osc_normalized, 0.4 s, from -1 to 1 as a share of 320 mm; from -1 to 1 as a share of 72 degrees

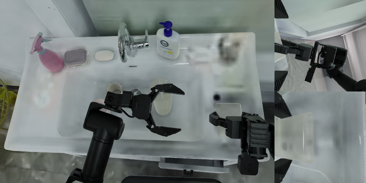R 374 -206 28, 49 0 -87, 0 100 0, 90. L 346 -52 159, -11 -99 -2, -96 11 -24, 108. Camera 153 5 866, 35 14 -93, 5 -99 -14

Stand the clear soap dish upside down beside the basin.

[-0.004, 0.008, -0.139, 0.008, -0.026, 0.001, -0.43, 0.000, 0.000, 0.000, 0.000, 0.000, 0.000, -0.99]
